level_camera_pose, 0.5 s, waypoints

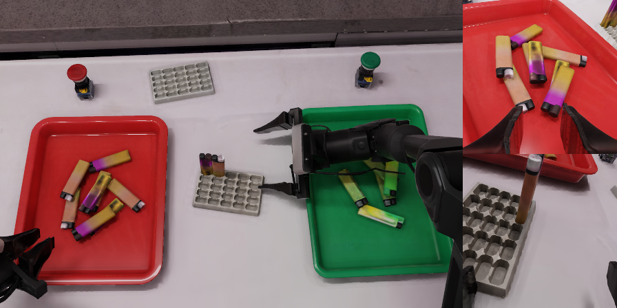R 56 838 391, -88 46 6, -6 -24 97, 100. L -309 796 225, 48 52 70, 86 -15 -48, 30. Camera 871, 0 90 43, 100 0 0
R514709348412546506494476597100 L423699306548552570586485452030

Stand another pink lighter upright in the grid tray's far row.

R515711348413548506494477597100 L425703308553556564582485444030
